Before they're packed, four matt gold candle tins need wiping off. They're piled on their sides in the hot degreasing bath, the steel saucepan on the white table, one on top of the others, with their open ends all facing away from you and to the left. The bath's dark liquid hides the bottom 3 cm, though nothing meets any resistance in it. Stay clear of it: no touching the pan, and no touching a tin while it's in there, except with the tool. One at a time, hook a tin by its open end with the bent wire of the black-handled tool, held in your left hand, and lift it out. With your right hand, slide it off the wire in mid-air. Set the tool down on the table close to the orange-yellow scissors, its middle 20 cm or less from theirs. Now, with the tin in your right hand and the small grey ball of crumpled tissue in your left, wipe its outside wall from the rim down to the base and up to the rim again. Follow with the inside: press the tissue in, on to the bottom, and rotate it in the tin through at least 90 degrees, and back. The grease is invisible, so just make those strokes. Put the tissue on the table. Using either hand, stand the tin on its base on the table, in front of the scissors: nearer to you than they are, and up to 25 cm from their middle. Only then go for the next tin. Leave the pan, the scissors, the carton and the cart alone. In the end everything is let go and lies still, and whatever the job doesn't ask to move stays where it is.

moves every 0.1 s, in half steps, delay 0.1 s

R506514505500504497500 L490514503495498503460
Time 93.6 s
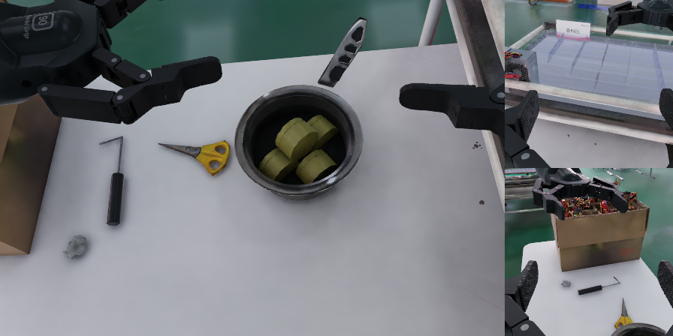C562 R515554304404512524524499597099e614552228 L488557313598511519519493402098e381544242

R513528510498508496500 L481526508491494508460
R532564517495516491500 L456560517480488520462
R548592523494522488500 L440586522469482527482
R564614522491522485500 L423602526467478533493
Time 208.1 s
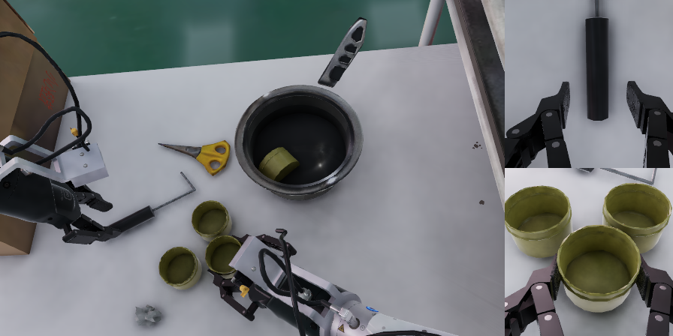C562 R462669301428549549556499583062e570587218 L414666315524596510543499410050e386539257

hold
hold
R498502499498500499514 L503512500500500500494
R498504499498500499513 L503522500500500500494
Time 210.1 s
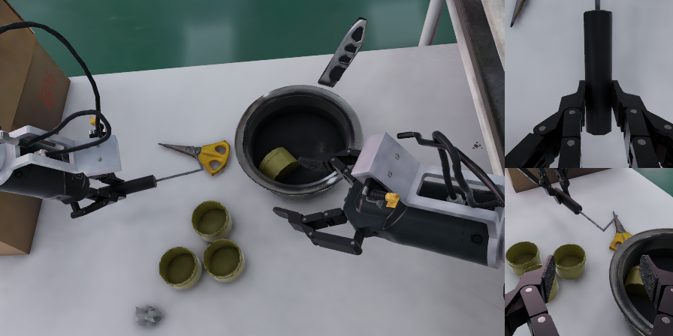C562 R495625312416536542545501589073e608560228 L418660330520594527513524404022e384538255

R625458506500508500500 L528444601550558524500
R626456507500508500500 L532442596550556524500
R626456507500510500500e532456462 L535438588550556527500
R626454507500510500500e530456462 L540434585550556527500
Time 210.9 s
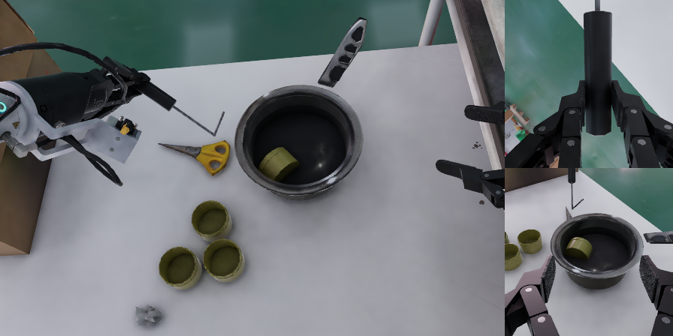C562 R541607314421535551554499584073e621543216 L433634367529567568430563467022e381537251

R522488502 L579408532549552528500e497474513
R511496506 L591410513548556530500
R503498505 L606420491547562531500
R503498502 L609426481546560529500e508464535
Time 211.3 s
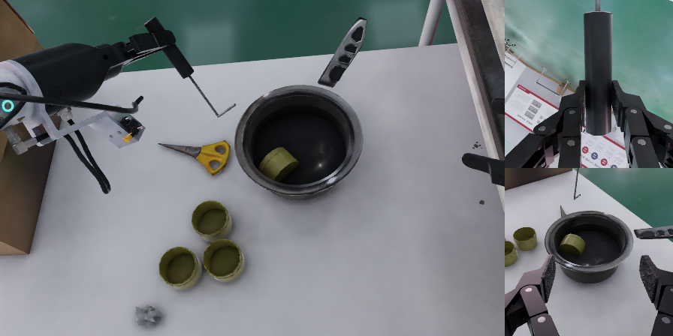C562 R546605314422535552555499583073e622541215 L450616372544551574414548518022e381533253

L618450466545562527500e518480539
L623464459540560521500
R503502502 L618492450537560524500
L609510448536556523500
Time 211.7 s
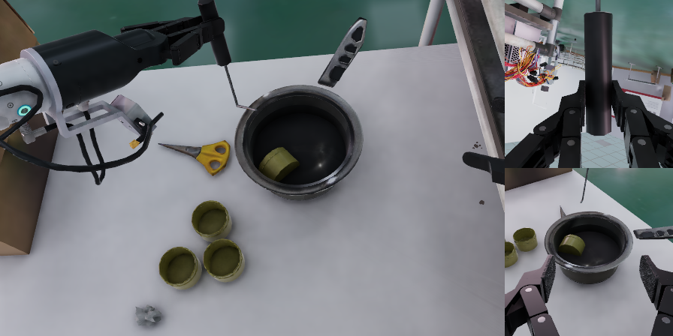C562 R546605314422535552555500583073e622541215 L473607365566540564426518565022e385530261

L576514461523538516500
L551512471514524508500
L523506487506512505500
L511500493
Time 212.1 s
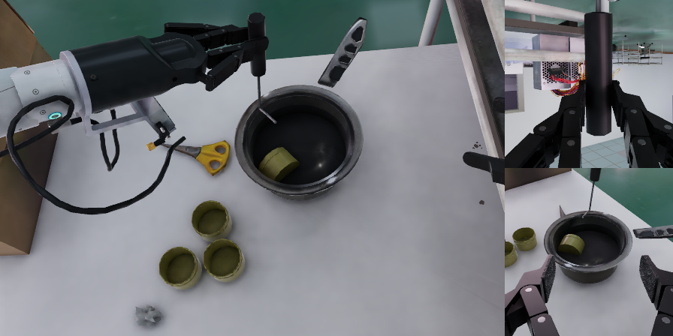C562 R546605314422535552556500583073e622541215 L487609359576539553443499582022e391533267

L505496497
L502498497
hold
hold
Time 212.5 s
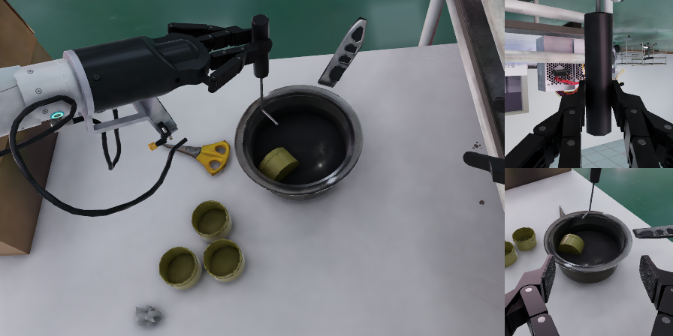C562 R546605314422535552556500583073e622541215 L487609359576539552444499583022e392533267

R500500500501500498525 L495514496500500497490
R500500500501500498525 L489528494501498496490
R498500499500500500518 L488552493
R501500498500500500505 L491564493501498496490
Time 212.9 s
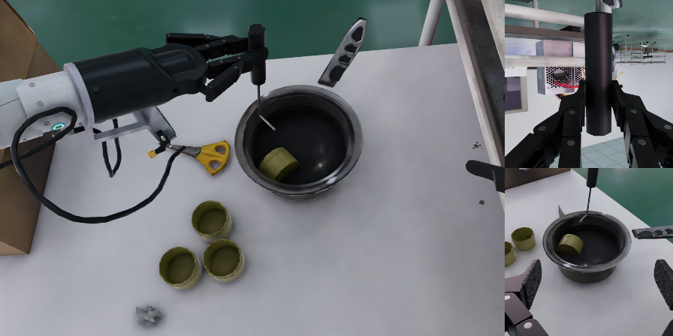C562 R546605314422535552556499583096e622540215 L485614358576538552444499583022e393537267

L493570492
L500566490
L506536479504498495490
L507512465506496492490
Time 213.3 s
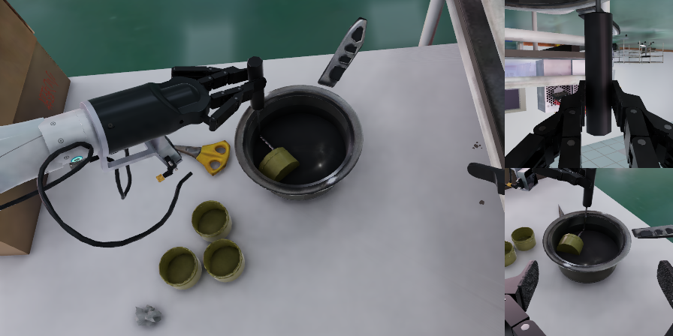C562 R546605314422535552556499583098e622540215 L484627356576537553443498582022e399549265

L504498460503492490490
L498496460505492491490
L499486466503494492490
L498478470502494494490
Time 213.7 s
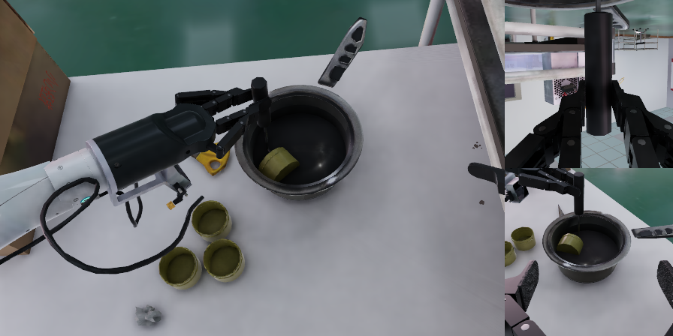C562 R546605314422535553556499583098e622540215 L485628347576530557440498580022e395553258

L497460488501496496490
L497456498
L497436508504498498490
L499426504505500497490
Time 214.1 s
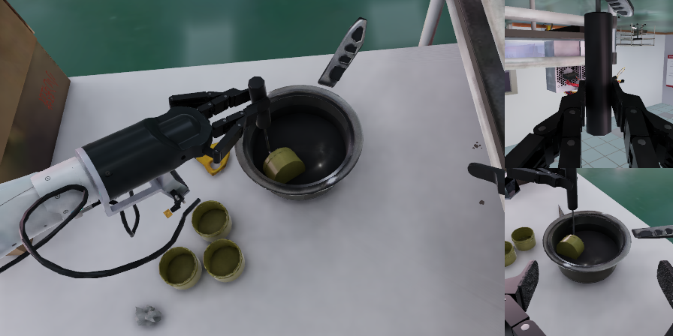C562 R546605314422535552556499583098e622540215 L485622344576529558439499579022e390550254

L502416504507500495490
L502410504509502495490
L495416509507500495490
L489422517505498497490
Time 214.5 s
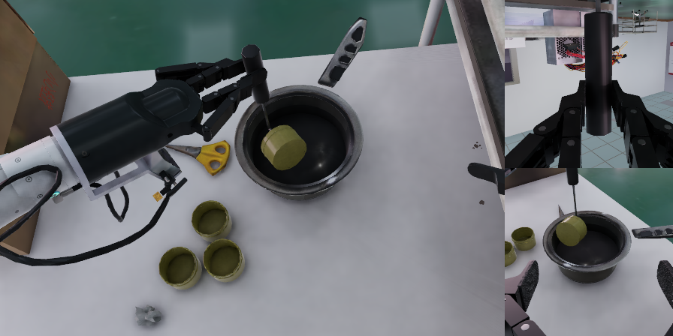C562 R546605314422535552556499583098e622540215 L486604344577523559440497580022e384541251

L465454538499490502490
L440482560492482504490
L416508581484474508490
L410518589481470511490
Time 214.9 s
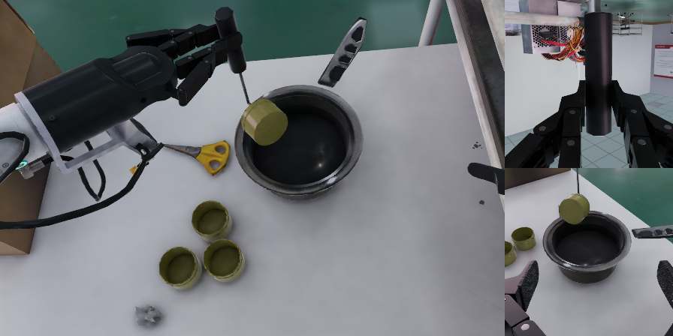C562 R546605314422535552556499583098e622540215 L477597353571526565433499574022e380534250

L407538587477468513490
L409552581474466510490
L414570570469464511490
L422580561463462512490
